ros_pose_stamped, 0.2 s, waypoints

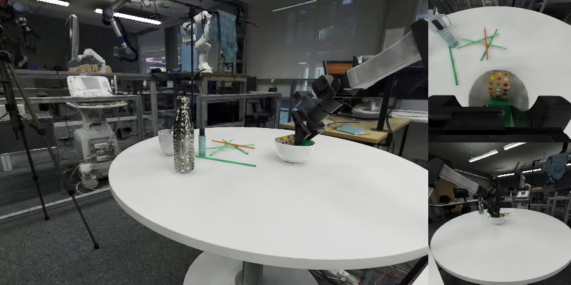R 519 -104 87, 69 9 -72, 12 -99 -1, 60. Camera 6 623 300, 81 -52 -26, -54 -84 2
pose: {position: {x: 0.5189, y: -0.1036, z: 0.0873}, orientation: {x: -0.926, y: -0.052, z: -0.372, w: 0.028}}
gripper: {position: 0.0600}

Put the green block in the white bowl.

pose: {position: {x: 0.5213, y: -0.1041, z: 0.1004}, orientation: {x: -0.925, y: -0.052, z: -0.375, w: 0.027}}
gripper: {position: 0.0604}
